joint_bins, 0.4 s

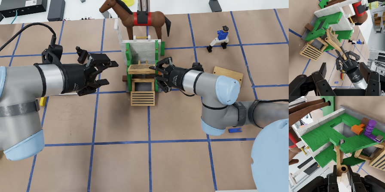R joints 94 -64 128 -205 -50 95, 560 -28 159, 55 68 -48, -68 2 -74, 23. L joints -85 -79 -130 -29 49 317, 481 106 289, 46 -62 -64, 37 -52 77, 71. Camera 175 -20 791, 40 4 -91, -2 -100 -5

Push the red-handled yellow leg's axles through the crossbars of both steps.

128 141 132 91 127 126 0 128 128 128 128 128 128 208
